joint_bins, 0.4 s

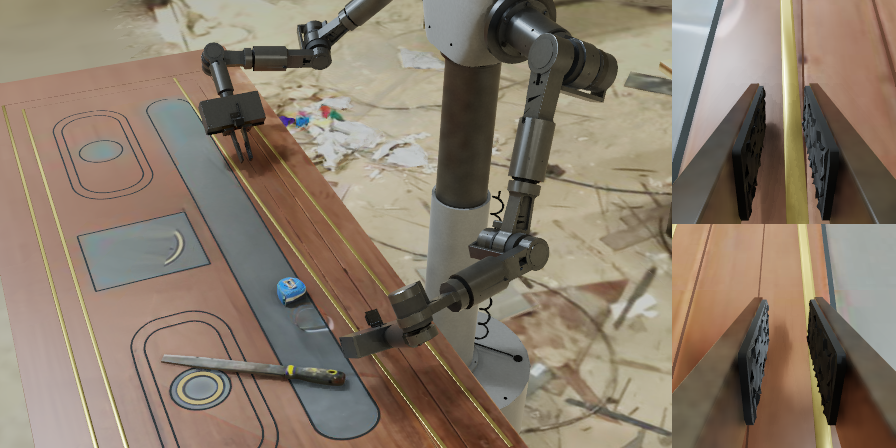R joints 134 -69 -92 -50 67 103 -94, 514 -283 51, -1 77 -64, 100 1 0, 18. L joints -115 -65 87 -61 -70 98 99, 497 471 17, 3 -77 -64, -100 -4 0, 17. Torso joints 400. Base. Camera 1124 1844 1370, -31 -76 -57, -92 38 0

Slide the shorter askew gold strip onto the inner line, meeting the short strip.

140 125 122 159 123 121 108 50 128 128 128 128 128 128 128 49 128 128 128 129
